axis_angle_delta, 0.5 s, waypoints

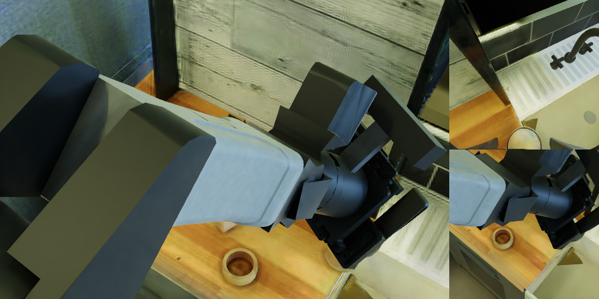R 371 -60 71, 61 -35 -71, -50 -86 0, 66. Camera 16 -131 633, 51 34 -79, 56 -83 0

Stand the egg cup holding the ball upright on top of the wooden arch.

position: 0.1 -0.2 -1.8; rotation: 0.09 1.00 0.03 0.7; gripper: 6.5
